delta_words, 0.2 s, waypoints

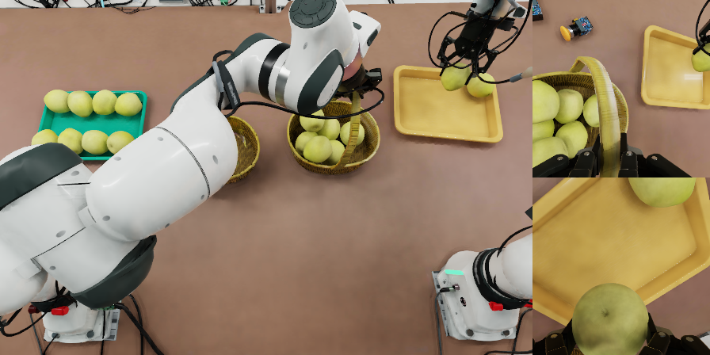R 545 800 608, -11 87 -47, 76 -23 -60, 70. L 210 665 460, 42 89 19, 91 -42 -3, 21. Camera 938, -1 94 35, 100 1 0

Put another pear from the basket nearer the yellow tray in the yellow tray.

R right 42 down 10 away 26 tipaway 1 ccw 3 tipright 2 close 39 L down 1 away 1 ccw 1 close 21
